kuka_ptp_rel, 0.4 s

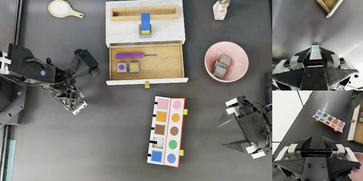R joints 24 -27 72 5 0 -4, -113 -217 92, -28 65 -71, 92 40 0, 41. L joints 1 -2 52 1 40 -41, 4 228 21, 0 0 -100, -74 -67 0, 31. Camera -164 -9 804, 23 4 -97, 3 -100 -4

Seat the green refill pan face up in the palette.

R: GRIP(41.7)
L: PTP_REL {A1 -2.67, A2 -1.55, A3 -7.09, A4 -1.79, A5 6.84, A6 8.16}
L: GRIP(20.6)
